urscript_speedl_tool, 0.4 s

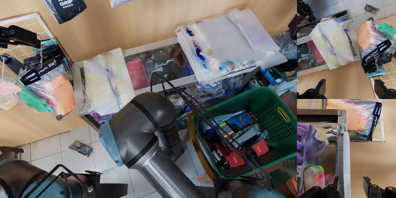R -138 765 283, -50 0 86, 0 -100 0, 48. L -348 350 334, 4 88 48, -100 2 6, 88. Camera 776, -4 90 43, 100 4 0

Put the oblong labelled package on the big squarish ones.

speedl(in_tool([0.001, 0.001, 0.000, 0.00, 0.00, 0.00]), a=5) # right
rq_move(115) # right
speedl(in_tool([0.000, 0.000, 0.000, 0.00, 0.00, 0.00]), a=5) # left
rq_move(0) # left
